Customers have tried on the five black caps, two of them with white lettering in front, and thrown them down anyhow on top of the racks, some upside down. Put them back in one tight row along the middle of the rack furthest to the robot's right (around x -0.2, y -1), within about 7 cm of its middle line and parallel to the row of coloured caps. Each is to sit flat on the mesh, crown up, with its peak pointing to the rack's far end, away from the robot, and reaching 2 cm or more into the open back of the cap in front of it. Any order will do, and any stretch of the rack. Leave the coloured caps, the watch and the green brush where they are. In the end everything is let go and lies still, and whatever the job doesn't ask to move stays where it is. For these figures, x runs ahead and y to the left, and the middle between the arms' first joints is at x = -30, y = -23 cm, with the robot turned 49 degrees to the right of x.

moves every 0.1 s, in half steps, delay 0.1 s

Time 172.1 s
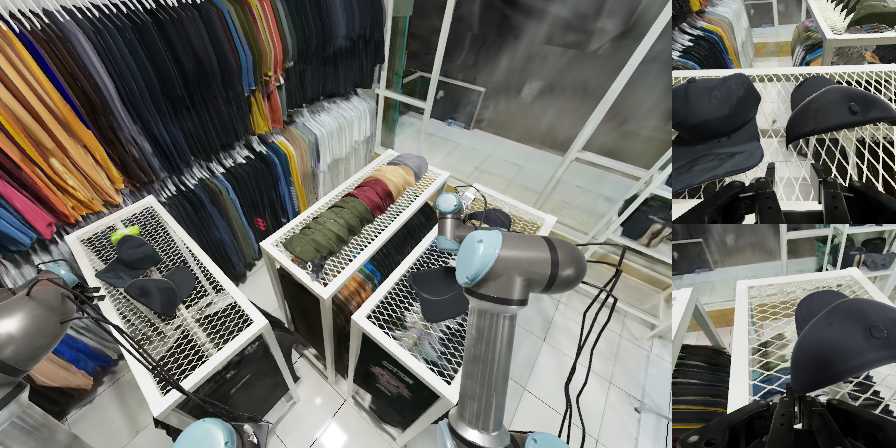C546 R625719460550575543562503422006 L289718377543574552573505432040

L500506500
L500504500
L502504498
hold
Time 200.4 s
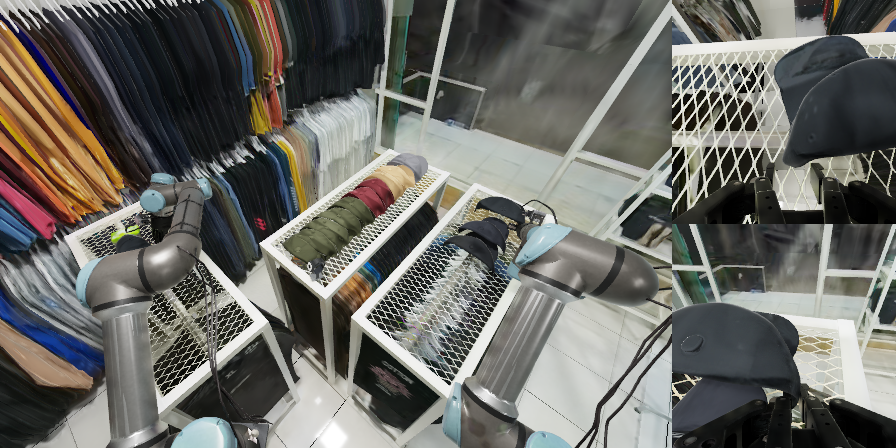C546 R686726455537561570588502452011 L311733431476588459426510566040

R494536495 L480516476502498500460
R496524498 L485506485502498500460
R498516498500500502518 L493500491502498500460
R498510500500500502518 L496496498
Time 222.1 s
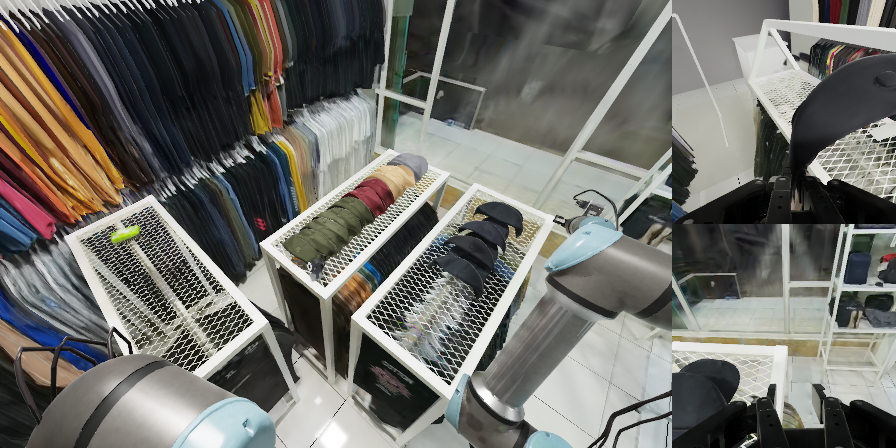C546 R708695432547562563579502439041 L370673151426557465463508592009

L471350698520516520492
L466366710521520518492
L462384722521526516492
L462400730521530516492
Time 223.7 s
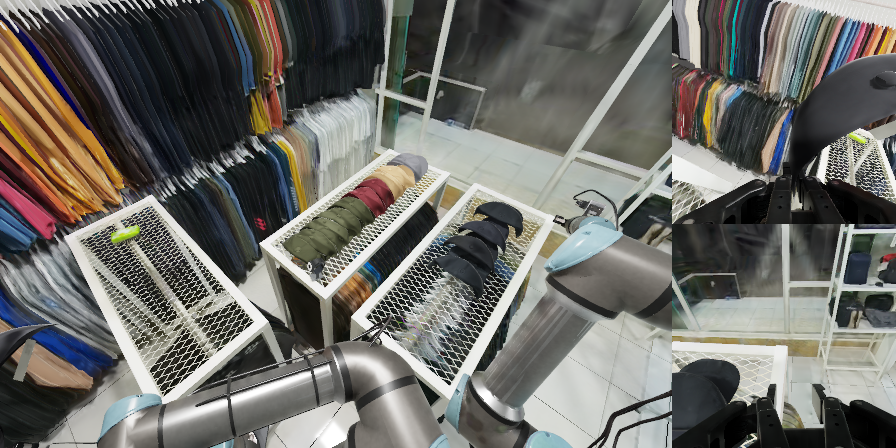C546 R708695432547562563579502439041 L361639262425545548542477588009

L588530733500612500492
L599534724498614502492
L612536711496614504492
L621540701496614504492
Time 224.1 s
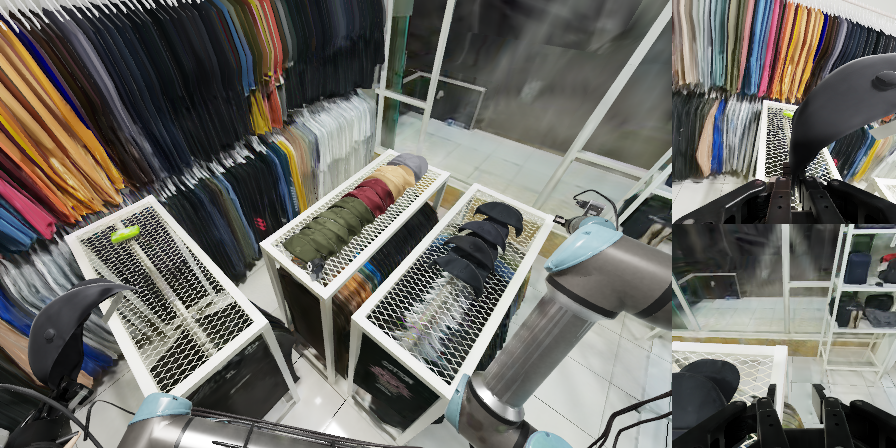C546 R708695432547562563579502439041 L369643291454545577577477560009

L630542690493610505492
L639544681493608507492
L647548674491604509492
L656550668491602511492
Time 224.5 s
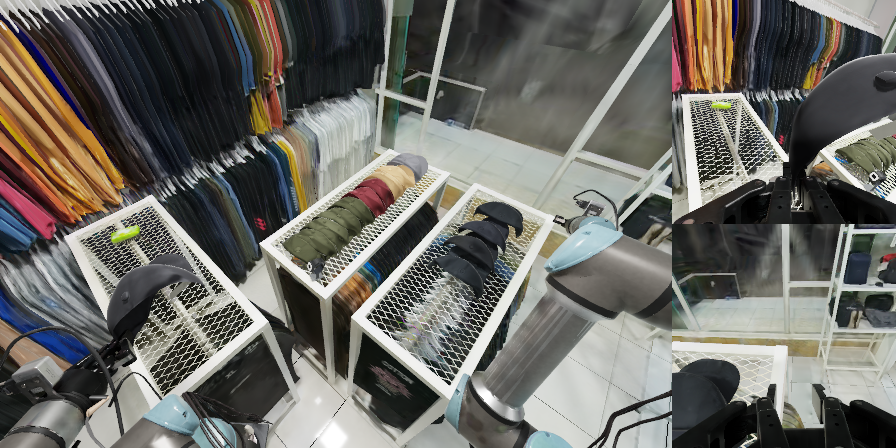C546 R708695432547562563579502439041 L384648314492546588596480519009

L669552661489598515492
L679556656488594517492
L690558649490586521492
L698560644492580523492
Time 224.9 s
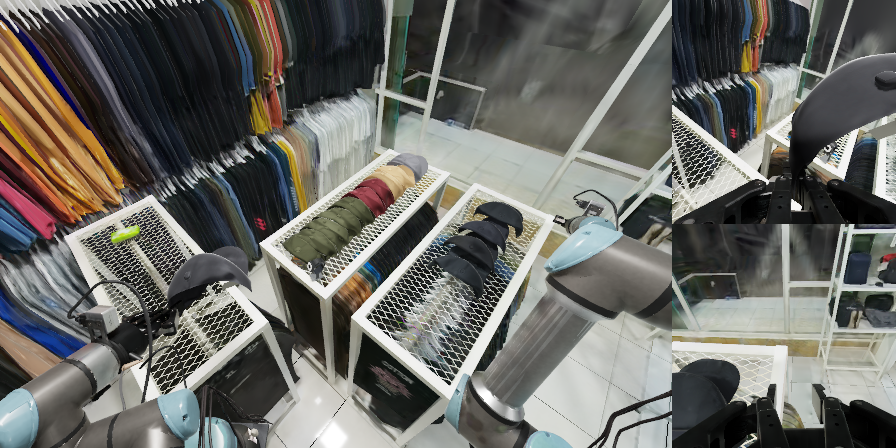C546 R708695432547562563579502439041 L403654334525551582597485480009

L705562632494574526492
L712562625496568526492
L719560612500560526492
L724558602502554528492
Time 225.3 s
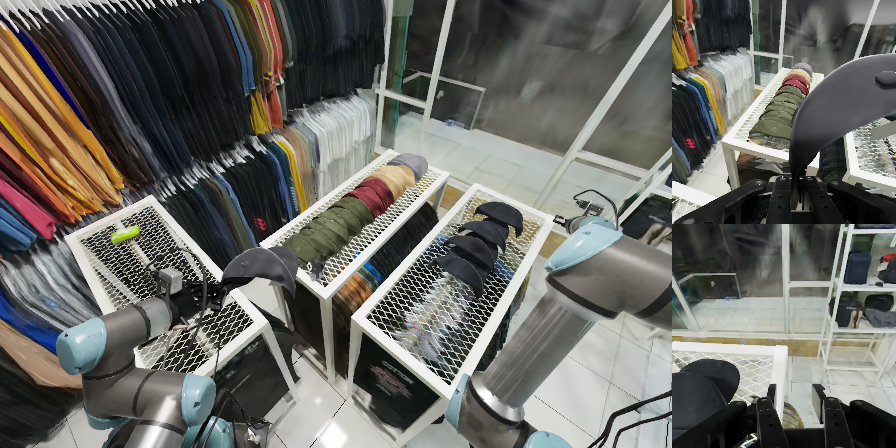C546 R708695432547562563579502439041 L426661351544557569587493451009

L731554589506548527492
L736552579508544527492
L739552565512540525492
L742552555512536523492
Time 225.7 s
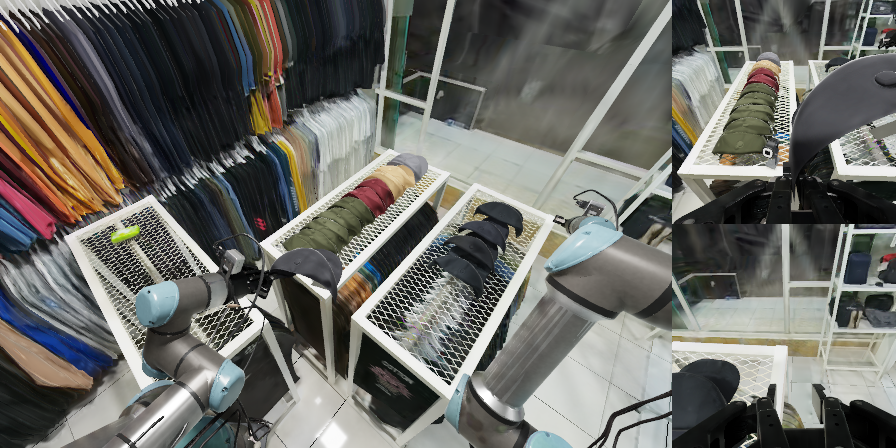C546 R708695432547562563579502439041 L453668363551562560575503433009

L743554543514532521492
L744556535516528520492
L743562527517524518492
L741568521517522516492
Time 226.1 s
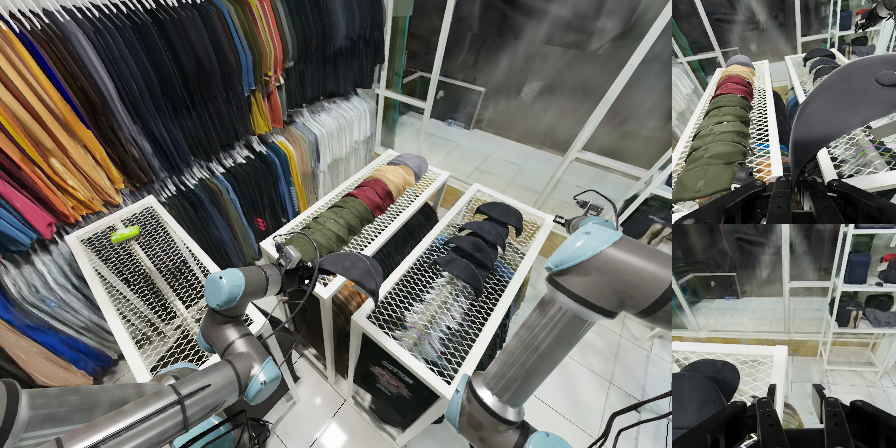C546 R708695432547562563579502439041 L482674369553564556564514424009

L737578517517520514492
L734588514515518511492
L726604514515516509492
L718618515513514509492
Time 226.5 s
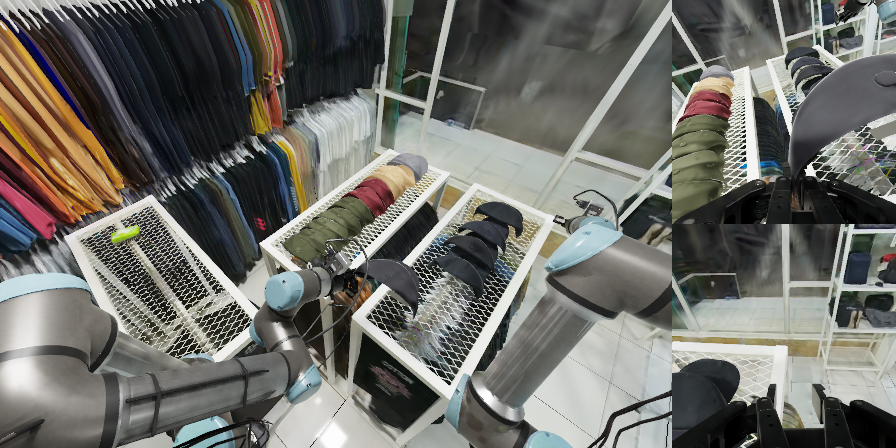C546 R708695432547562563579502439041 L510683372554563556556523420009

L701636520511510507492
L687650524509508507492
L656654530508506505492
L632654534506504503492
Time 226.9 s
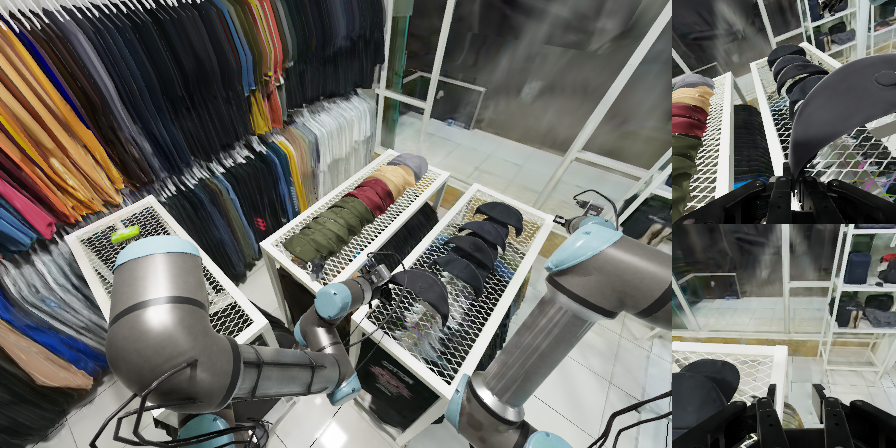C546 R708695432547562563579502439041 L535698375554563556551529419009

L599640535
L575624533
L552598529
L536578523
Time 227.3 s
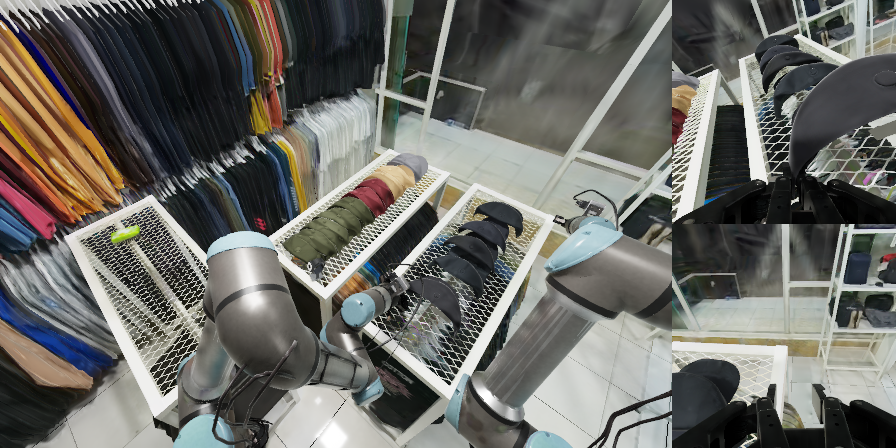C546 R708695432547562563579502439041 L549715378554562556549531419009

L521550516
L511530511
L505516507
L502508504
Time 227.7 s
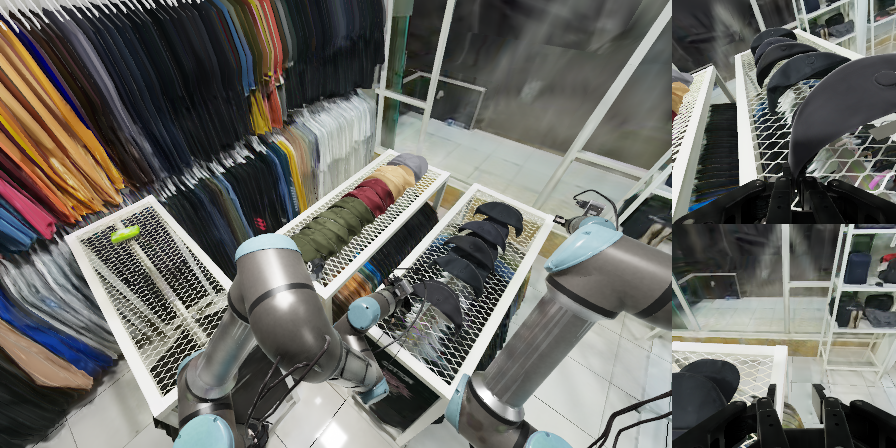C546 R708695432547562563579502439041 L552723381554562557549531419009

L502504502
hold
hold
hold
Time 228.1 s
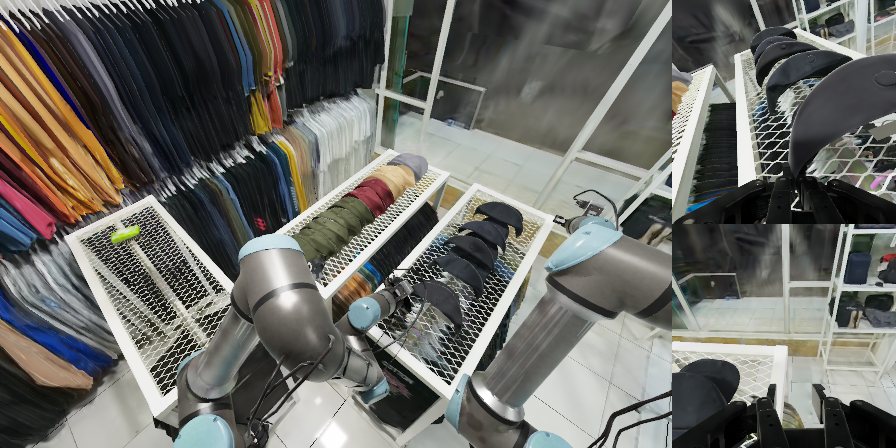C546 R708695432547562563579502439041 L552724381555562557549531419009

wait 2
L503512506
L509528513
L522540528500502500492
L535548539
L546540552
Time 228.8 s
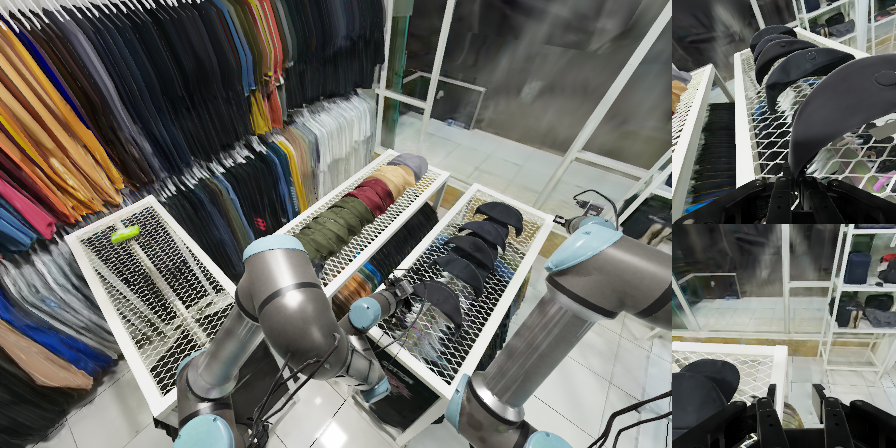C546 R708695432547562563579502439041 L553726382555562557549531419009

L555532561
L559522565
L558516567
L553512559
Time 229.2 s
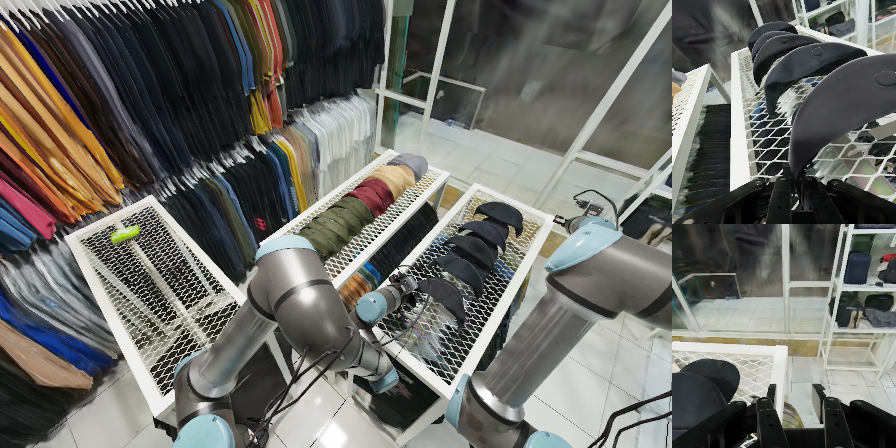C546 R708695432547562563579502439041 L559730389555562556549531418009

L544508550502500498492
L535508541
L529508533
L520508522
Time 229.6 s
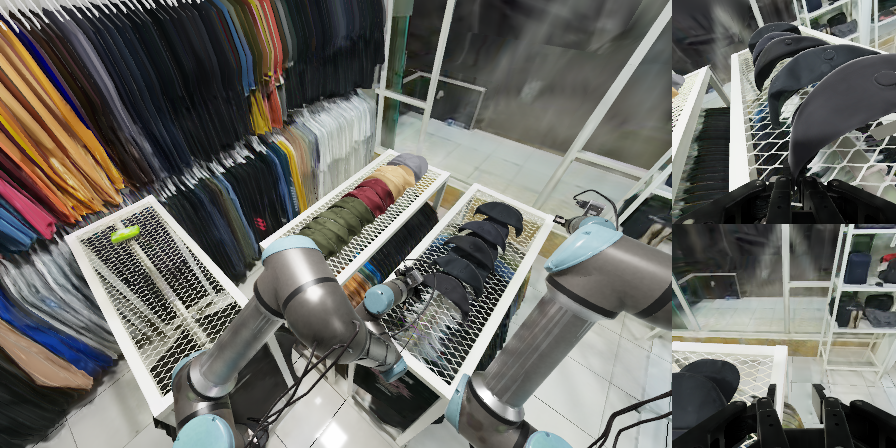C546 R708695432547562563579502439041 L565731396556561557549531419009

L513506513
L507506509500502500520
L504504504500502500520
L502504502500500500520
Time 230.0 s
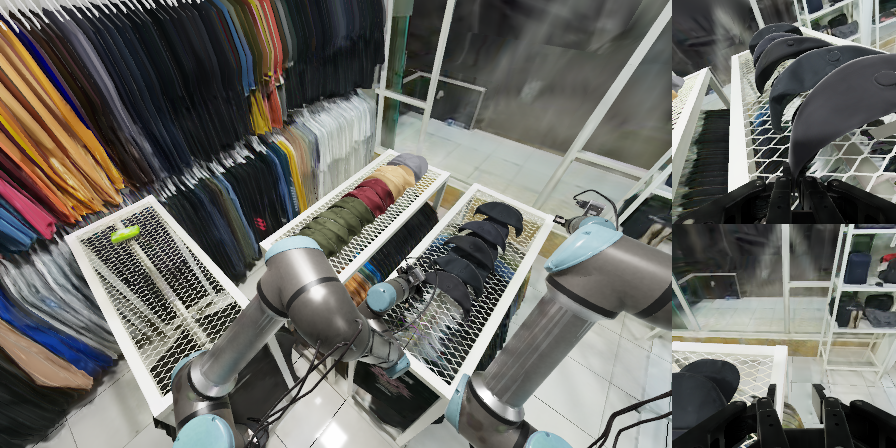C546 R708695432547562563579502439041 L567732398556560557549531419009

L500502500500500500520
L500502500500500500517
hold
hold
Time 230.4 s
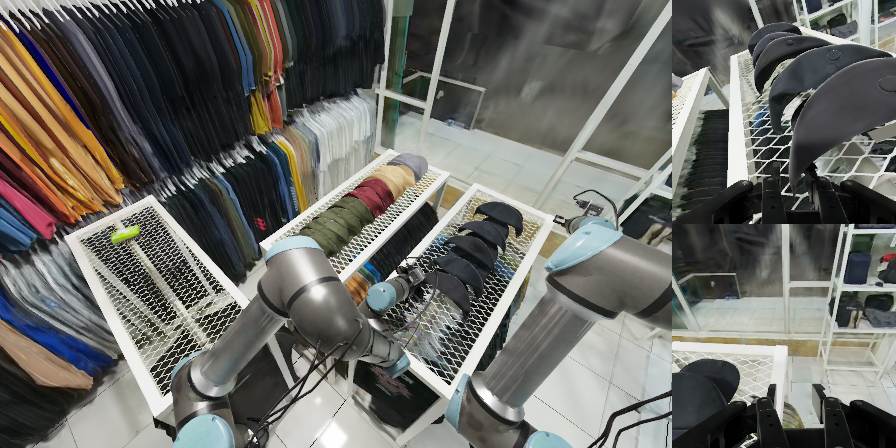C546 R708695432547562563579502439041 L567732398556561556549531418029

hold
R500500500500500500530 L489490491
R500500502500500500530 L477482482
R500500502500500500530 L457464464
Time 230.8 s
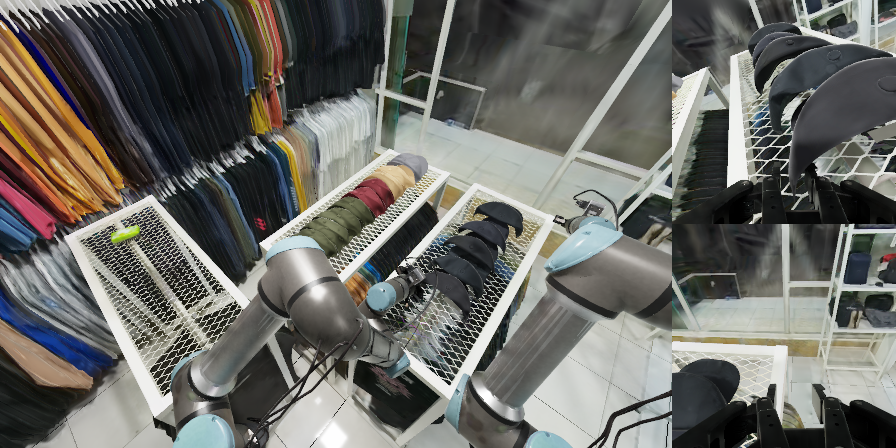C546 R708695432547562563579502439041 L567732398556561556549531418029

R500500502500500500530 L442444451
R500500502500500500518 L439418444
L439398444
L444372451500500500540
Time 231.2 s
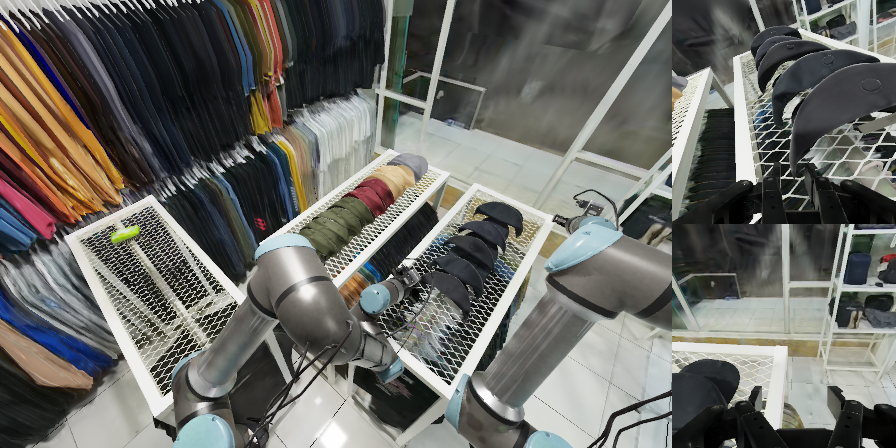C546 R708695432547562563579502439071 L561727393556561556549531418029

L452352456500500500540
L461346464500500500540
L468348471500500500540
L476364478500500500533
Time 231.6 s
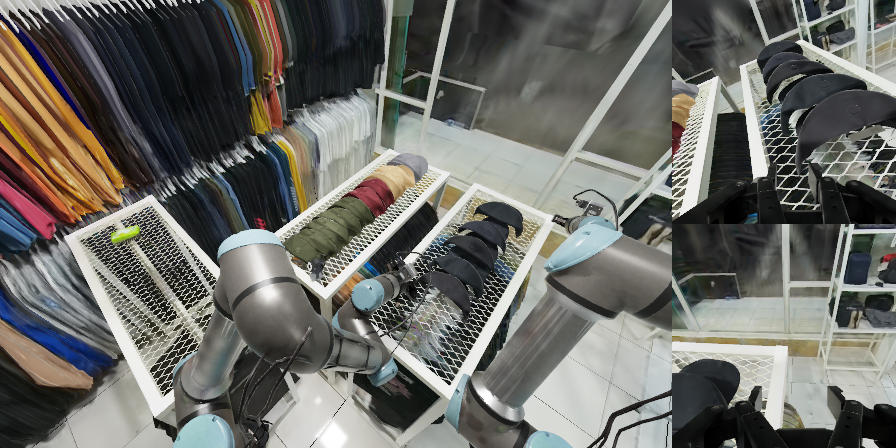C546 R708695432547562563579502439071 L555710388556561556549531418044

L481382482500500500518
L485408487
L489428489
L493452493
